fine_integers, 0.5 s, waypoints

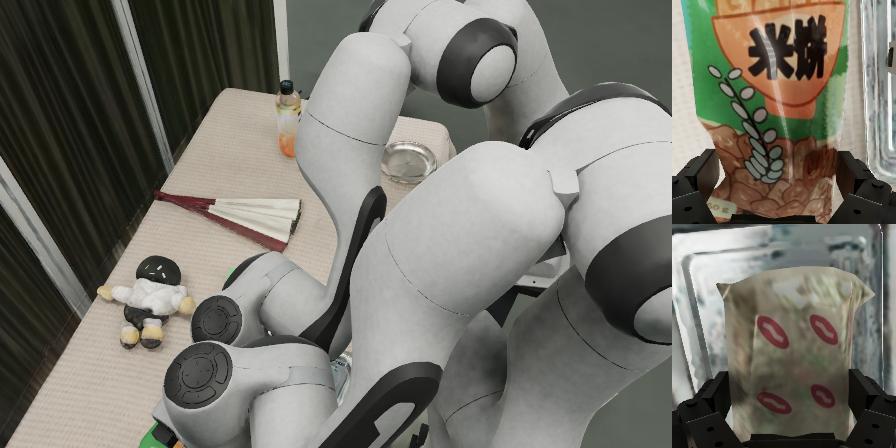R 332 181 37, -4 -22 -97, -17 -96 22, 72. L 296 357 132, 0 0 -100, -20 -98 0, 74. Camera 93 534 987, 20 -59 -78, -95 -32 0
33197,18079,3677,29065,-2525,-301,7191,29632,35664,13186,-31223,3181,-62,7398

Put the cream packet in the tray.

33125,17953,3926,29076,-2538,-297,8489,29653,35665,13192,-31216,3181,-67,7400
